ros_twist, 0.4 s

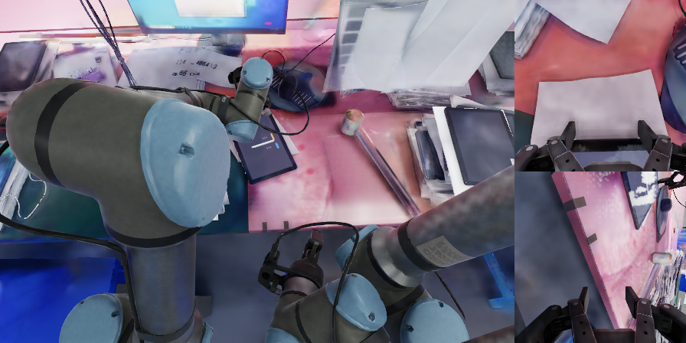R 185 -131 65, 68 -29 -67, 64 -22 74, 56. L 632 55 10, 34 13 -93, 36 -93 0, 88. Camera 66 -1 750, 42 2 -91, 1 -100 -2

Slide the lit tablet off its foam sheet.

right_twist: {linear: {x: -0.098, y: 0.115, z: -0.004}, angular: {x: 0.00, y: -0.58, z: 0.90}}
right_gripper: {position: 0.045}
left_twist: {linear: {x: -0.148, y: -0.072, z: 0.001}, angular: {x: 0.01, y: -0.01, z: -0.16}}
left_gripper: {position: 0.088}
